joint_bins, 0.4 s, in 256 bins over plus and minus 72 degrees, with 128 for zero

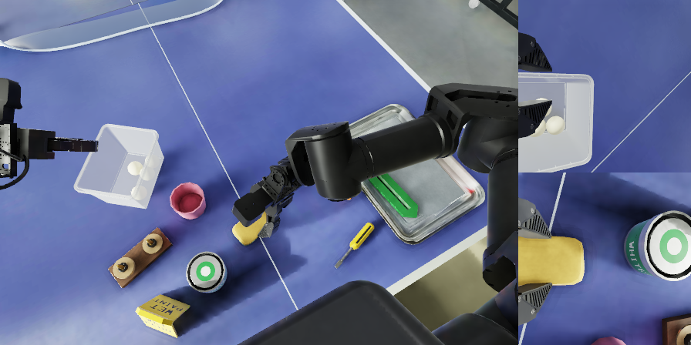R joints -74 -55 93 -131 -29 52 44, 333 -76 23, -5 33 -94, 97 25 4, 54. L joints -87 39 -69 -66 57 69 -30, 652 212 166, 36 -36 -86, -60 -80 9, 36. Camera 145 5 756, 39 -20 -90, -45 -89 0

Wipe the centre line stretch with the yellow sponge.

138 122 123 106 124 143 114 112 128 128 128 128 128 128 128 85
